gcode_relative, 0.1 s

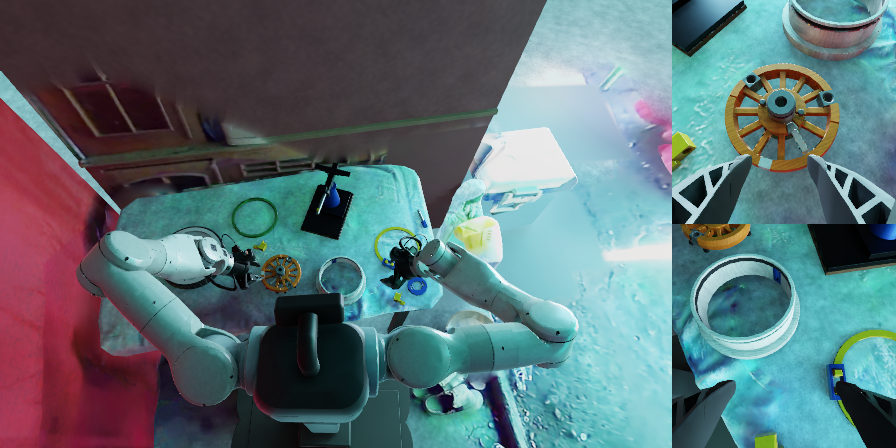R 335 -236 128, 27 46 -85, 86 -51 0, 80. L 372 190 94, 14 -50 -85, -97 -25 -1, 44. Camera -169 -33 1320, 50 -3 -86, -5 -100 0

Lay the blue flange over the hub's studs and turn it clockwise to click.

T1 G91 G1 X-4.3 Y-16.7 Z-3.3 A-0.6 B0.1 C-3.0 S79.9
T2 G91 G1 X0.0 Y0.0 Z0.0 A0.0 B0.0 C0.0 S44.8
